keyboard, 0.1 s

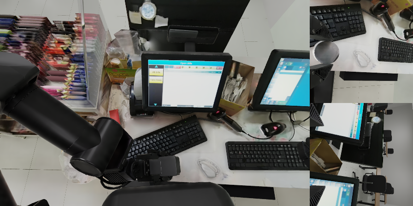R 467 504 91, -32 28 90, 94 1 33, 103. L 55 664 -2, 56 83 5, 8 0 -100, 47. Camera 895, 0 94 35, 100 0 0

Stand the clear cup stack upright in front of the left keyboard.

L> a1 f7 s4 q1 j1 x6
